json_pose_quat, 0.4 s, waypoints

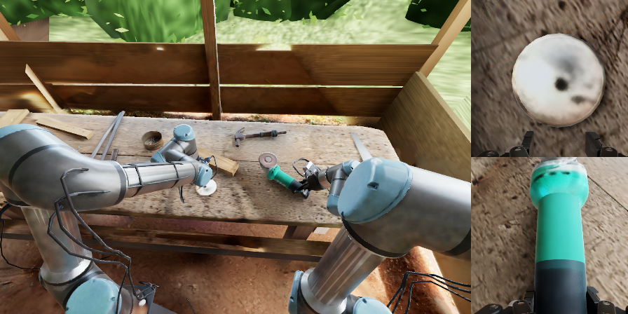R 506 -267 28, 28 41 -87, 82 -57 0, 52. L 535 214 18, 0 0 -100, -84 54 0, 56. Camera -47 -17 890, 64 4 -77, 6 -100 0
{"right": {"position": [0.506, -0.267, 0.028], "rotation": [0.120, -0.856, -0.448, -0.229], "gripper": 0.052}, "left": {"position": [0.535, 0.214, 0.018], "rotation": [0.001, 0.481, -0.877, -0.001], "gripper": 0.056}}

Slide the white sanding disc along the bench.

{"right": {"gripper": 0.012}, "left": {"position": [0.532, 0.208, 0.008]}}
